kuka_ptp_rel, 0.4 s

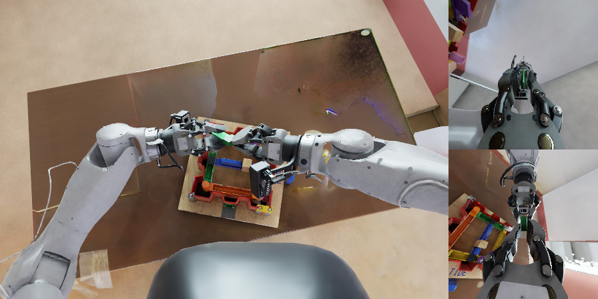R joints 41 -55 -60 -109 -47 8 -29, 419 -2 297, 21 92 -33, 64 13 76, 12. L joints -122 58 122 -86 -66 32 -47, 445 31 269, 19 -98 0, 65 12 75, 15. Camera 190 16 1005, 28 1 -96, 4 -100 0

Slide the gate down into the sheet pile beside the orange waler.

R: PTP_REL {A1 -0.06, A2 -0.01, A3 0.00, A4 0.31, A5 0.02, A6 -0.02, A7 -0.08}
R: GRIP(0.0)
L: PTP_REL {A1 1.34, A2 -3.42, A3 -1.36, A4 -0.33, A5 -0.57, A6 -0.28, A7 -2.88}
L: GRIP(15.6)
